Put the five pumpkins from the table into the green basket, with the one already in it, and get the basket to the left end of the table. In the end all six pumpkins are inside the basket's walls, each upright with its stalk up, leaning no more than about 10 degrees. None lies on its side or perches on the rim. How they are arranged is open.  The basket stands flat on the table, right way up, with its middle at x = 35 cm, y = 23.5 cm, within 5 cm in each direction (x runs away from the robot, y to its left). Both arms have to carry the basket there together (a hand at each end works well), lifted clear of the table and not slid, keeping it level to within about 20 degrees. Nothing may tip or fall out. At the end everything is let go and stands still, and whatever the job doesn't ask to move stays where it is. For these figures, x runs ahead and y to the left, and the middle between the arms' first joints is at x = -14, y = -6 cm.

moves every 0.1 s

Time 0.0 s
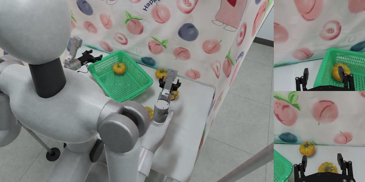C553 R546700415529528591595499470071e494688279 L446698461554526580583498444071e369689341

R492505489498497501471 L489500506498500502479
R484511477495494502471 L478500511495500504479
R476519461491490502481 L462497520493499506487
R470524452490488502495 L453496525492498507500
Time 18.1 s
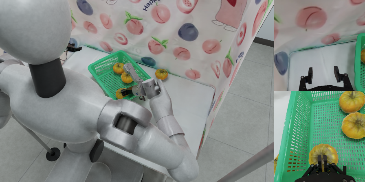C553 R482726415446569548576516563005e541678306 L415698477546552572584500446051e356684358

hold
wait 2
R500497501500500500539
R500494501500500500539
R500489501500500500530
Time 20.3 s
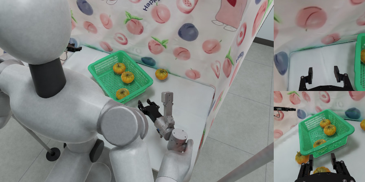C553 R510701376456526586589527538042e513658249 L415698477546552572584500446051e356684358

R493563463507492483500
R485551478505492486500
R486538489504494489500
R493518498503497494500
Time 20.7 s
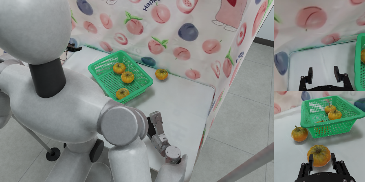C553 R506720367452529583587506549042e510659249 L415698477546552572584500446051e356684358

R499505501
hold
hold
hold
R487511500501500496500
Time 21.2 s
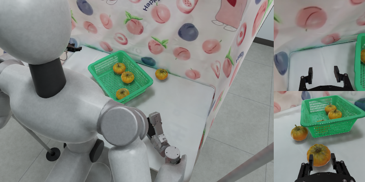C553 R505721367452530583587503549042e510660249 L415698477546552572584500446051e356684358

R474521501501500492500
R474516512494494491500
R481507524487488490500
R494496528488488491500
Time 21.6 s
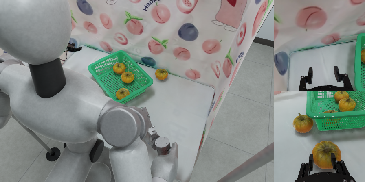C553 R496728372449546573582499557042e512664253 L415698477546552572584500446051e356684358

R501493523491490494500
R504499516495493496500
R503503512497495497500
R502505505498498499500
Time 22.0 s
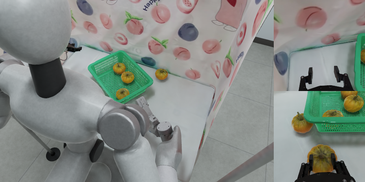C553 R497728378446554565576500564042e520668259 L415698477546552572584500446051e356684358

R502502501
R501502499
R501502499
R501502499
R501502499
R501502499
R501502499
hold
R498499503500503500500
R496498508501505501500
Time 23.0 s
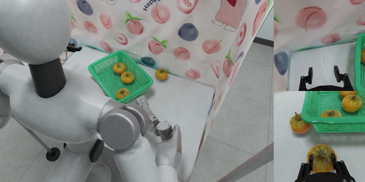C553 R497728379447554566578500563042e520669260 L415698477546552572584500446051e356684358

R496499506500501500500
R499501502499497499500
R500501501499497499500
hold
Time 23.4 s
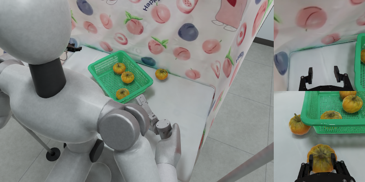C553 R496728380447554565577500564042e520670261 L415698477546552572584500446051e356684358

hold
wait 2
R497499505500501501500
R494498510501502501500
R497499507501500500500
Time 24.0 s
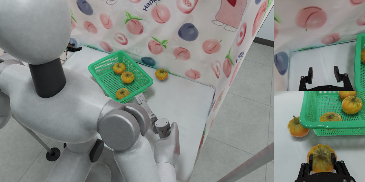C553 R495728382447554565578501563042e520671262 L415698477546552572584500446051e356684358

R502501502500497499500
R503501500
R502501501
hold
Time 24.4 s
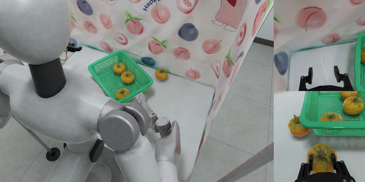C553 R495728382445554564576500565042e521671263 L415698477546552572584500446051e356684358

hold
R497499506499501500500
R493497511499502500500
R497499508499500499500
R501501501499497498500
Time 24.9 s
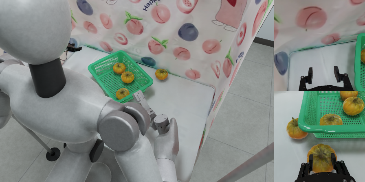C553 R494728385446556563576501565042e521673265 L415698477546552572584500446051e356684358

R503501499
R502500500
hold
hold
R501497501
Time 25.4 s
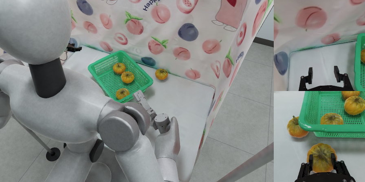C553 R494728385446557562575501566042e523673265 L415698477546552572584500446051e356684358

R500493502
R499493505
R497494508
R497497507
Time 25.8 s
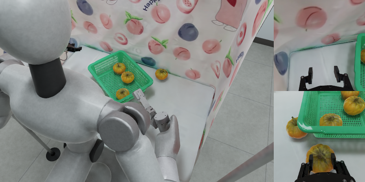C553 R494728386446558561575501566042e523673266 L415698477546552572584500446051e356684358

R497499505
R498499503
R498498502
R499498502
R499498502
R499498501
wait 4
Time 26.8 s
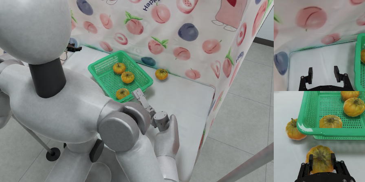C553 R494728387446557562575500566042e523674267 L415698477546552572584500446051e356684358

R499500502500499500460
R498500503500499500460
R499501502500499500471
R500502500500500500490
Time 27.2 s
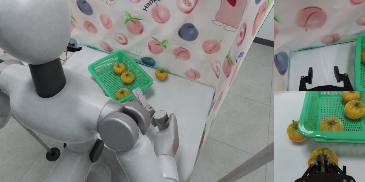C553 R493727388445556562574500567006e523674268 L415698477546552572584500446051e356684358

R501503499499501500495
R501503499
R501503499
R501503499
R502494495500502501496
R503485490500504503496
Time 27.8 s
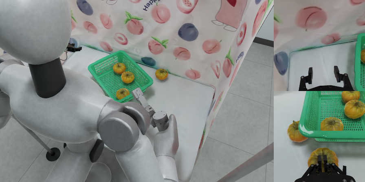C553 R493726387445556563576501565005e522673266 L415698477546552572584500446051e356684358

R505466486501508507496
R506453484501511510496
R499446497502510512496
R492443512503508512496
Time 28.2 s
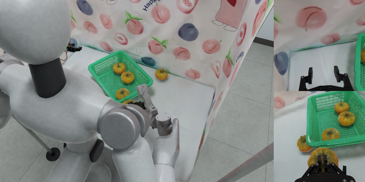C553 R492707384446546570583513555005e517670260 L415698477546552572584500446051e356684358

R483455536503503508496
R477471553502499504496
R470482563501497501496
R470489565501497499496
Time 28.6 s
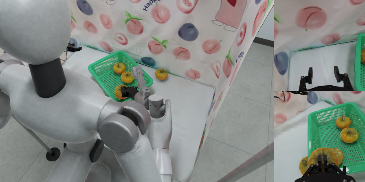C553 R483700403444545570582519554005e519681278 L415698477546552572584500446051e356684358

R468493565501496499496
R467496564499496499496
R465498563498497498496
R464498563498498497496
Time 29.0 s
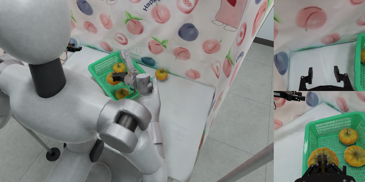C553 R469702427443549565581519556005e518690307 L415698477546552572584500446051e356684358

R464498562498497498497
R464497560498497499497
R473496549499497499497
R479495538500497499497
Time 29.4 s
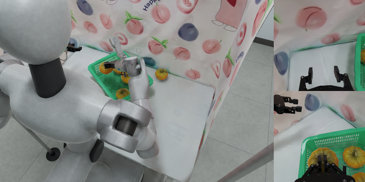C553 R457703448441553561579519558005e512689331 L415698477546552572584500446051e356684358

R490495521
R495495508
R499497502
R499498501
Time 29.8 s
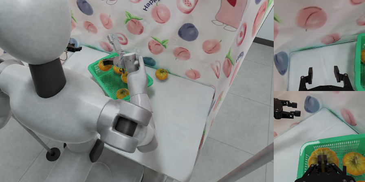C553 R456702452441553561578519559005e511687335 L415698477546552572584500446051e356684358

R499498501
hold
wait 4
R500514500502499499497
R500528499503498499497
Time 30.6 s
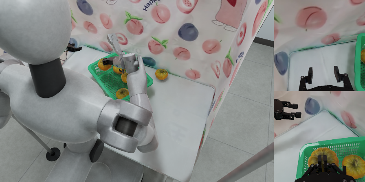C553 R455704453441551562578516561005e511687335 L415698477546552572584500446051e356684358

R501545497502497498497
R502551497503497497497
R502543496501498498497
R501533496500499499497
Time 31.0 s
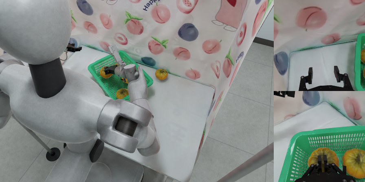C553 R455720452440550562576512564005e512688332 L415698477546552572584500446051e356684358

R501521498e506498500
R500516498e507498501
R503508500
R502502500
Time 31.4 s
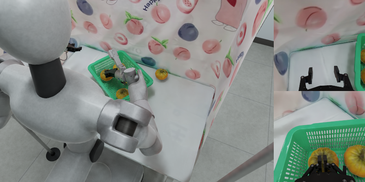C553 R455726452440550562576511564005e513688332 L415698477546552572584500446051e356684358

hold
hold
hold
R501497499500499500539 L502502490501503500491
R501494500500499500539 L503503479501506499491
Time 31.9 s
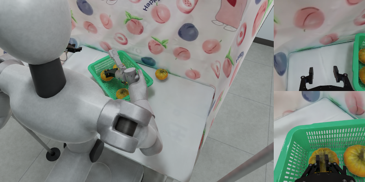C553 R455725452439550562575511565021e514688332 L416699474549551571583499444046e355683356

R501489500500500500530 L504508466500510499494
R500486500500500500511 L506509458501512499500
R501481501 L508513452501512499500
R502478501 L509515450500513499500
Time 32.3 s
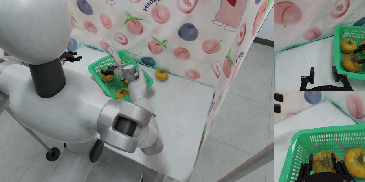C553 R454720451439551561575512565041e515687332 L420702457562548562572499430042e349677344

R524481501501503499500 L511516450500513500500
R545486500500506498500 L512516451500512500500
R565491499499509498500 L515516451500513500500
R572490498499510498500 L516517451500513500500
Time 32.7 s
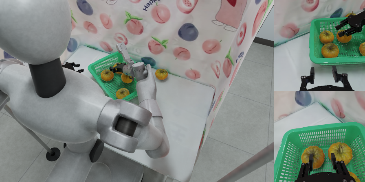C553 R472714451445552565580510559041e522686329 L425707438572547551558500418042e344670333

R577492499499510498500 L518516452500513501500
R576493500500509498500 L520516452499513501500
R577496500500509498500 L523515453499513501500
R578498500500509497500 L524514454499513502500
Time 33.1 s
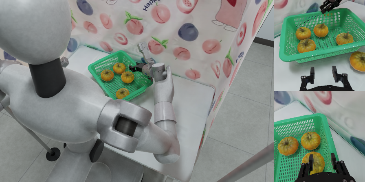C553 R501712450455554571587508549041e531683323 L434713420579548537542501409042e342665329

R578502499499508497500 L526512454499513502500
R577505497499507497500 L527512455499514503500
R576510494499506496500 L528510460499513504500
R574514491499505496500 L528508464499512504500
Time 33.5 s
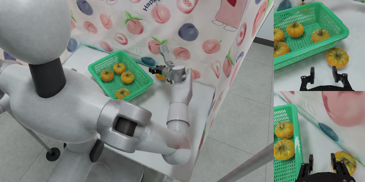C553 R529716448462557573590505543041e539678321 L444718402582553521524501403042e340663331

R560514490499504496500 L524504473499509503500
R547512491499503496500 L519502480499507503500
R525505495 L511500490500504501500
R511500499 L504499497
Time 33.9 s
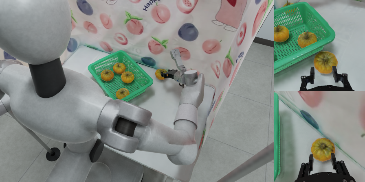C553 R544720446467559573592502540041e543675320 L451719396582556514516501401042e340665334

R503498501
R503499500
R502499500
R502499500
R502499500
hold
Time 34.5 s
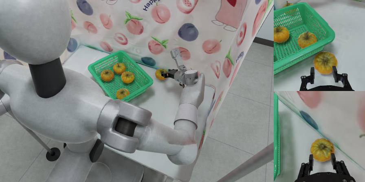C553 R544719446467559574592502540041e543675320 L451719396582555514516501401042e340666335

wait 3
L512508498500504503500
L524517495499509505500
L529514500499511505500
L527511505499511506500
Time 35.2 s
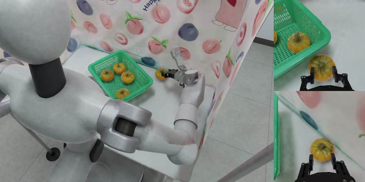C553 R545719446467559574592502540041e543675320 L459725394578562503504500400042e344673344

L518509506500507504500
L510509505501503501500
L504507500
L502502500
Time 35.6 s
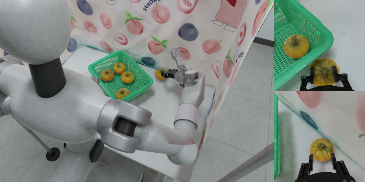C553 R545719446467559574592502540041e543675320 L462729396577564500499501400042e347677351

hold
hold
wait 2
L500499499499500500460
L500500499499500500460
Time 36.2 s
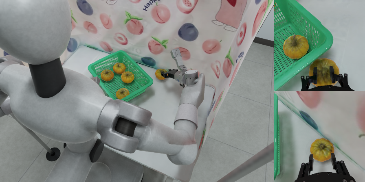C553 R545719446467559574592502540041e543675320 L463728395577564499499500400019e347677351

L500500500500500500471
L500500501500500500491
L500500501500500500495
hold
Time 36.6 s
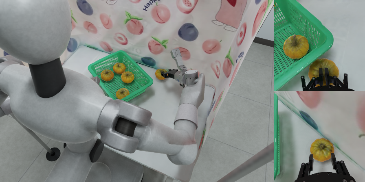C553 R545719446467559574592502540041e543675320 L463729396577564499499500400005e347677350

hold
L493495500499498500496
L486490500497495500496
L477479503496494498496
L471471506496493496496
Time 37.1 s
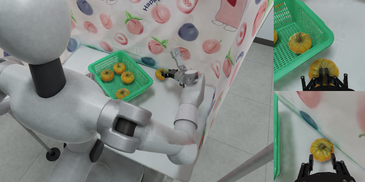C553 R545719446467559574592502540041e543675320 L456722397579562502506495400005e344673347

L470460514496493495496
L472453519496493493496
L488454532498493494496
L504460540499494496496
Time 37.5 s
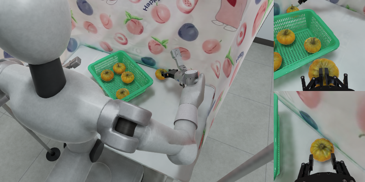C553 R545719446467559574592502540041e543675320 L449705406583555506516487402005e341670345

L526470546501496498496
L539484547502497501496
L544495545502498503496
L543502543502499504496
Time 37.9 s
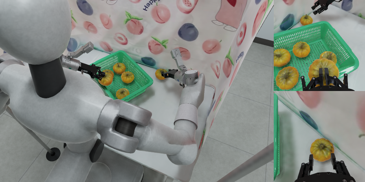C553 R545719446467559574592502540041e543675320 L463701424581558510521489403005e352680365

L533505535502501503496
L523505528501502502496
L511503514
L504500504
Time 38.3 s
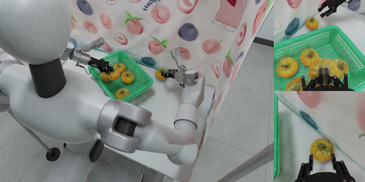C553 R545719446467559574592502540041e543675320 L471703434580560510520490402005e360682377

hold
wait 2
L500514500501500502496
L499528500501501503496
L498541499500501503496
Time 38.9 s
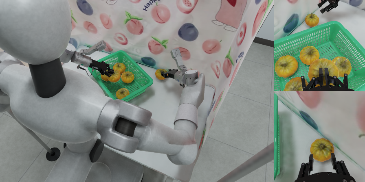C553 R545719446467559574592502540041e543675320 L471710434578561510519492402005e360682376

L498548499501501504496
L498541498500501504496
L499529498
L500518500
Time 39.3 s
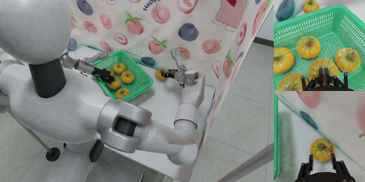C553 R545719446467559574592502540041e543675320 L470724434576564510518493402005e361683375

L500513500500501501496
L500507500
L500502500
hold
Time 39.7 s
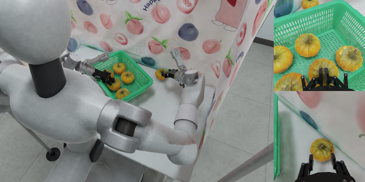C553 R545719446467559574592502540041e543675320 L470727434576565509518494402005e361683375

hold
R497505504500502500500 L500497500500500500540
R494510508499504500500 L500494500500500500540
R490513514498505500500 L500489500501500500531
R489512520498506499500 L500485501501500500511
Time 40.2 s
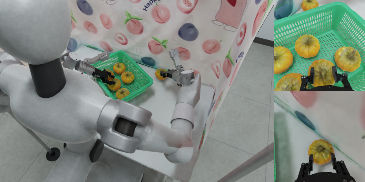C553 R544723450473560575594501533041e540677322 L470724433575565509518494402043e361683375

R490510521499505499500 L500480501
R491508518499503499500 L500477501
R495509512 L490481517501494500500
R496508509499501500500 L481486532501489501500
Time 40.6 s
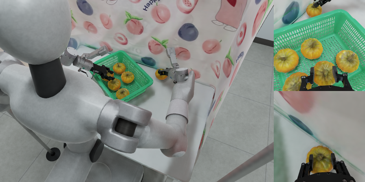C553 R542726456477561576596501529041e537678328 L468717438574565513523494403043e360682377

R497508506 L471488545502484503500
R496507504 L467487552502481503500
R497505502 L467486554501481502500
R497502501 L468488552501481502500
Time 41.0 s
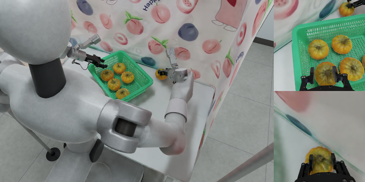C553 R542728457477561576596501528042e536678329 L454713458565568533547497412043e361682378

R497502501 L474490542501485502500
R497502501 L481492531500489501500
R497502501 L490496518500494501500
R497502500 L497498506
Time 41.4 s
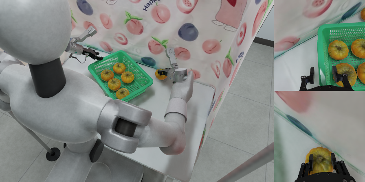C553 R542728457477561576596501528042e536678330 L448710469559569541558498419043e364683380

R498501500
hold
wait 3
R500501500500500500460
R500501500500500500460
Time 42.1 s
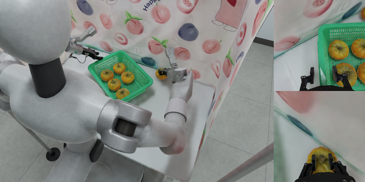C553 R541728457477561576596500528020e536678330 L448710469559569541559499419043e364683380

R501501499500500500471
R501500500500500500490
R501500499500500500495
hold
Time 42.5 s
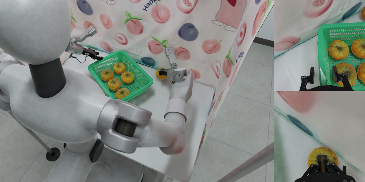C553 R541728457477561576596500529005e536678330 L448710469559569541559499419043e364683380

hold
R495493499499500500496
R489485498498499501496
R480467498498497501496
R475455496497497502496
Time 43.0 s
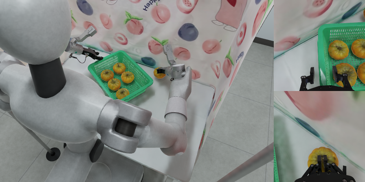C553 R536722455475565572595503530005e537677329 L448710469559569541559499419043e364683380

R468445493498495503496
R464440490499494503496
R459449482500494503496
R453460474500493504496
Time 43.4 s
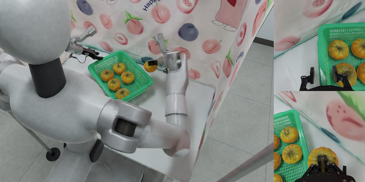C553 R519702449466566567592509538005e539677326 L448710469559569541559499419043e364683380

R451485464499492504496
R453501459499492504496
R464510462498494503496
R475509470499496502496
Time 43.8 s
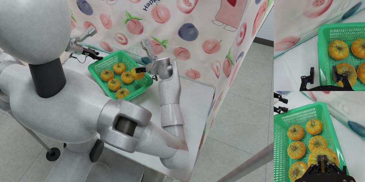C553 R502703434457566561587514547005e537680317 L448710469559569541559499419043e364683380

R489503484
R497499495
R502496501
R502496502
R502496502
R502496501
